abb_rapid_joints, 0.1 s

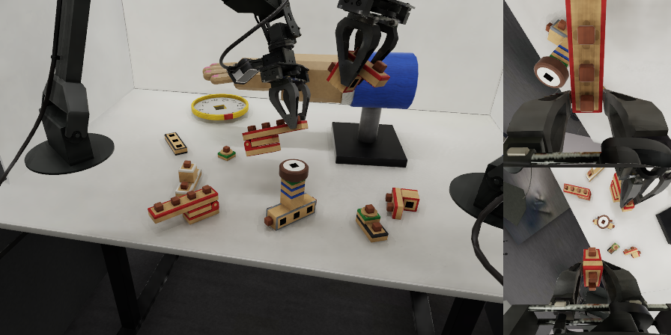R joints 49 -31 34 14 82 -13, 98 -103 308, -13 22 -97, 87 -45 -22, 30. L joints -37 19 12 -31 72 -99, 241 -13 166, -42 -29 -86, 89 -31 -33, 31. Camera -451 -73 476, 84 17 -52, 20 -98 0
T_ROB_R: MoveAbsJ [48.7,-30.7,33.8,13.7,82.5,-13.1], vmax, fine, tool0;
T_ROB_R: g_MoveTo 30.4;
T_ROB_L: MoveAbsJ [-36.9,19.2,11.9,-30.8,72.4,-99.4], vmax, fine, tool0;
T_ROB_L: g_MoveTo 30.8;

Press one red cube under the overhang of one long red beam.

T_ROB_R: MoveAbsJ [45.5,-23.3,39.7,20.9,67.6,-13.9], vmax, fine, tool0;
T_ROB_R: g_MoveTo 0.0;
T_ROB_L: MoveAbsJ [-28.5,21.8,11.4,-41.1,87.0,-83.8], vmax, fine, tool0;
T_ROB_L: g_MoveTo 0.0;
